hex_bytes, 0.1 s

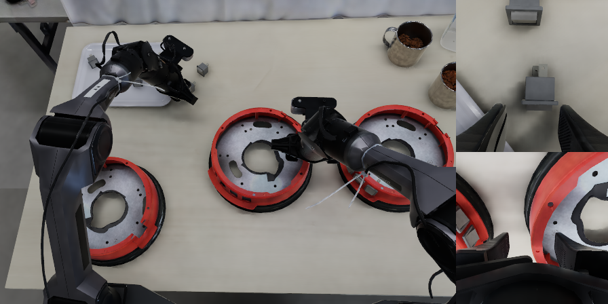R 124 774 319, 5 97 23, -99 3 10, 55. L -170 825 517, 23 94 26, 75 0 -67, 39. Camera 853, -6 92 39, 100 7 0

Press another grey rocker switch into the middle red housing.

80A80682980080080070B7FB8018158008008009C8
